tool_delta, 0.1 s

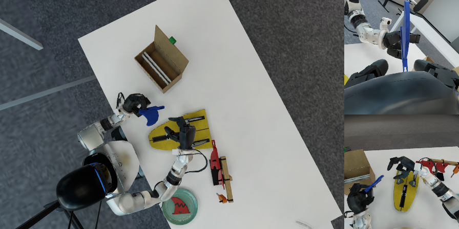R -14 849 1, -84 22 50, 31 -57 76, 40, tips -25 57 122, -25 111 123, -53 48 55. L -114 862 55, 63 -55 -55, 19 -57 80, 11, tips 22 73 119, 27 101 117, 58 47 55. Camera 1049, 0 100 4, 100 0 0

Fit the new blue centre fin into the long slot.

R502509508507497496498t500500500i500500500m500500500 L497497505500496498489t500500500i500500500m500500500
